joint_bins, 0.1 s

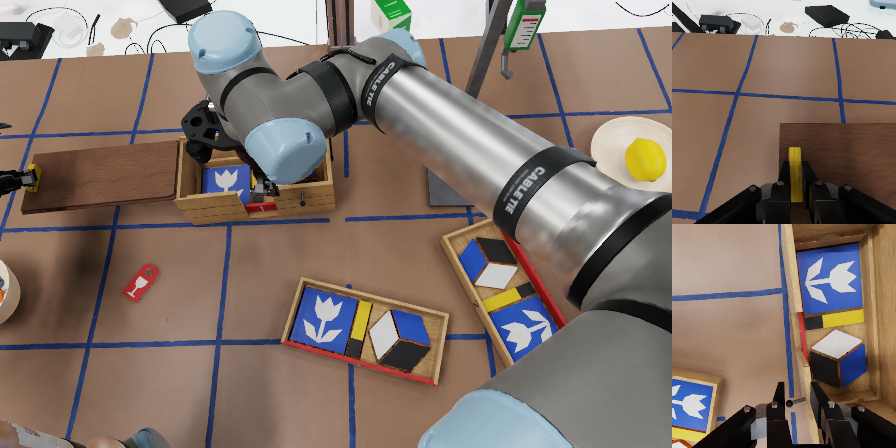R joints 122 -53 70 -108 -91 305, 554 120 149, 0 0 -100, 100 -7 0, 26. L joints -49 -108 -125 -3 67 29, 600 584 135, 64 5 -77, 8 -100 0, 13. Camera 177 -12 798, 42 4 -91, -2 -100 -5

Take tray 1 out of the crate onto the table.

129 130 125 130 128 127 75 128 128 128 128 128 128 0
